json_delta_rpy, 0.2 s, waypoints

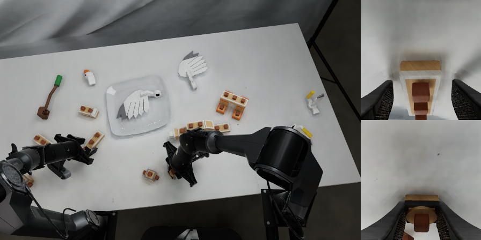R 149 34 17, -17 34 -92, -89 -46 0, 31. L 281 341 18, 38 -32 -86, 66 75 1, 56. Camera -20 -13 840, 40 1 -92, -11 -99 -6

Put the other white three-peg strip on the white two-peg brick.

{"right": {"position": {"x": 0.0, "y": -0.1, "z": -0.1}, "rotation": {"roll": -0.1, "pitch": 0.0, "yaw": 0.1}, "grip": 0.00}, "left": {"position": {"x": -1.0, "y": -2.9, "z": -3.2}, "rotation": {"roll": -0.4, "pitch": 0.7, "yaw": -0.2}, "grip": 0.13}}
